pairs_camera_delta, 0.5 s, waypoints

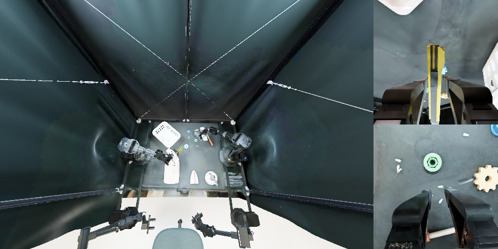R 147 145 1252, -35 46 82, -18 -89 42, 16. L -87 284 1145, 40 1 92, -70 -64 31, 20. Camera 1259, 2 -45 -89

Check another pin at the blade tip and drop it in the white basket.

R: position x=+44 y=+21 z=+29 rotation rx=-0.6 ry=+0.5 rz=-3.2 grip=+1 | L: grip=-20
